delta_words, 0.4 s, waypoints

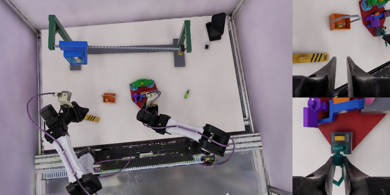R 11 1331 185, -24 75 62, 97 18 16, 17. L -289 1205 171, 42 61 67, 87 -48 -11, 17. Camera 1391, 1 98 19, 100 -1 0

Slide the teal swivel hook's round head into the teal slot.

R right 2 down 1 near 3 tipleft 4 close 17 L right 0 open 1
